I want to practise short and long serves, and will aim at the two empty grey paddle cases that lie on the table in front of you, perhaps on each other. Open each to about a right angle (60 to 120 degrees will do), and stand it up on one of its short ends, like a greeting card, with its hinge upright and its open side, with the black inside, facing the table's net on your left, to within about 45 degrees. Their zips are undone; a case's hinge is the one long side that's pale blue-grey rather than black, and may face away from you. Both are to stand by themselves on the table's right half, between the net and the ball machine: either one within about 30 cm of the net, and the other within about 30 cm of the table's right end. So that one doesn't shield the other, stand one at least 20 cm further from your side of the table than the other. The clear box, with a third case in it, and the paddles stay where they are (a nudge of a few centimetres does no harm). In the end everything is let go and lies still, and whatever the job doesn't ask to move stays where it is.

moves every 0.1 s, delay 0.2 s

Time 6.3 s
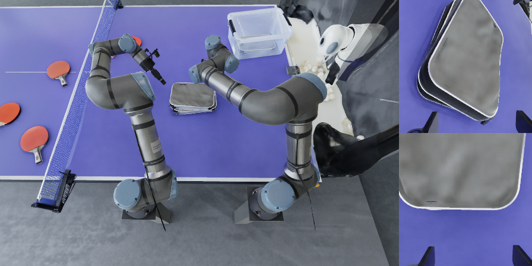C563 R527744450518598499506500600088 L447742454563564457522432430087

R502518502500500501460 L501517500500500500460
R502523501 L501522501
R502524502500500500460 L501525501499500500460
R502525502500500500460 L502526501499500500460
R502523501500500500460 L502524501499500500460
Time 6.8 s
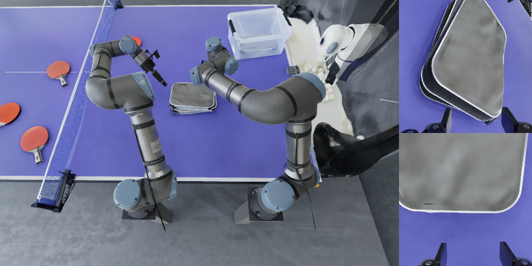C563 R527748450517599499506500600056 L447745454563565457522432430054

R502523501500500500460 L502524500499500500460
R501523500500500500460 L503525500499500500464
R500524500500500500470 L503526499499500500478
R500524500500500500485 L503526499499500500491
R495522500500500500492 L507524499500500500493
